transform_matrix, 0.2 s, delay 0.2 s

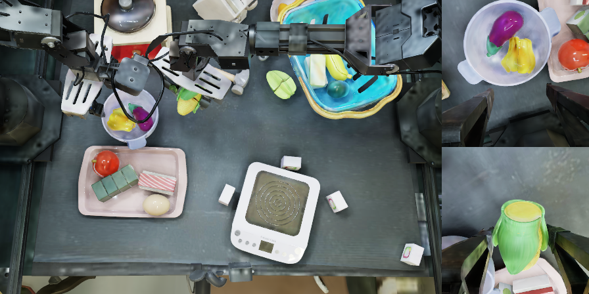R 33 85 62, -6 3 -100, -49 -87 0, 48. L 6 245 128, -10 -11 -99, -97 21 8, 55. Camera -273 27 848, 25 -1 -97, 1 -100 1
right matrix: 0.868 -0.493 -0.056 0.033 -0.491 -0.870 0.034 0.085 -0.066 -0.002 -0.998 0.062; gripper: 0.048
left matrix: -0.203 -0.974 -0.104 0.006 -0.971 0.214 -0.107 0.245 0.126 0.080 -0.989 0.128; gripper: 0.055

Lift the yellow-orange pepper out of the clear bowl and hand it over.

right matrix: 0.871 -0.490 -0.039 0.046 -0.488 -0.871 0.057 0.057 -0.062 -0.031 -0.998 0.122; gripper: 0.042
left matrix: -0.201 -0.974 -0.104 0.006 -0.971 0.212 -0.107 0.245 0.126 0.080 -0.989 0.128; gripper: 0.054
